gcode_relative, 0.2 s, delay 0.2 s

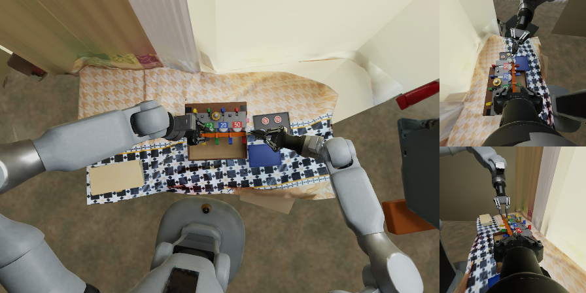R 527 -123 209, 13 93 -35, 99 -14 1, 2. L 490 18 208, 10 -50 -86, -98 -19 -1, 23. Camera 364 -40 1082, 10 2 -99, 18 -98 0

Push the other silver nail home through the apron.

T1 G91 G1 X0.0 Y0.1 Z-3.1 A0.0 B0.0 C0.0 S0.0
T2 G91 G1 X0.0 Y0.0 Z0.0 A0.0 B0.0 C0.0 S22.2
